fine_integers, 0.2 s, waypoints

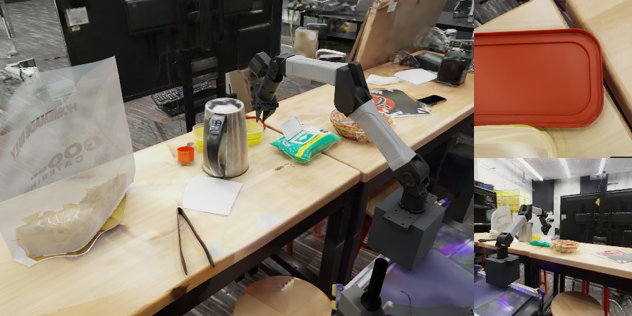R 573 25 79, 52 -17 -84, -46 -88 -11, 21. Camera -287 938 679, 63 -58 -52, -68 -73 0
57288,2463,7932,28827,-7612,8798,2145

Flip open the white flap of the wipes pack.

57467,1791,12353,29932,-3189,10853,2149
